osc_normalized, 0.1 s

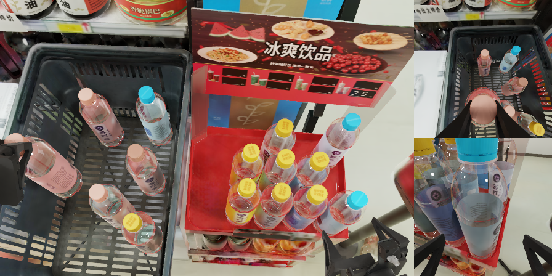R 378 -226 111, 94 1 -34, 1 -100 -1, 99. L 578 280 347, 67 -29 -69, -36 -93 4, 28. Camera 309 70 870, 39 -10 -92, -24 -97 0

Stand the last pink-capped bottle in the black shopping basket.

[0.000, 0.000, 0.000, 0.000, 0.000, 0.000, -0.98, 0.000, 0.002, -0.090, 0.011, 0.000, 0.000, 1.00]
